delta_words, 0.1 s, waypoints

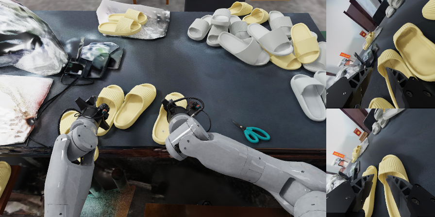R 35 651 481, -9 55 83, 63 68 -38, 35. L -243 663 517, 2 41 91, 59 73 -34, 33. Camera 771, 0 81 59, 100 0 0

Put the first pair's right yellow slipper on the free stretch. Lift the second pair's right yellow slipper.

R left 18 away 2 cw 3 tipleft 2 close 1 L left 16 ccw 1 tipright 1 open 1
